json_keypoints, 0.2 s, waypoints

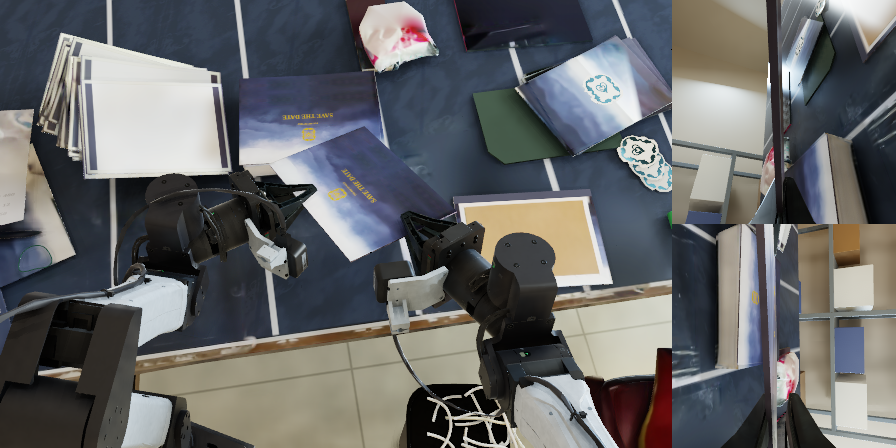R 333 24 181, 54 78 -33, 33 17 93, 9. L 344 165 145, 75 -64 -15, -34 -18 -92, 2. Camera 1 9 915, 38 13 -92, 34 -94 1
{"right": {"points": [268.2, -69.2, 220.4, 327.7, 21.4, 166.9, 337.4, 26.4, 194.1]}, "left": {"points": [253.8, 242.7, 162.4, 340.3, 163.5, 134.6, 347.6, 167.4, 154.8]}}

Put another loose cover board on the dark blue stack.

{"right": {"points": [253.2, -85.2, 221.5, 310.0, 3.8, 160.5, 324.4, 11.5, 200.5]}, "left": {"points": [253.0, 241.7, 162.6, 340.6, 163.7, 135.4, 347.2, 167.3, 154.0]}}
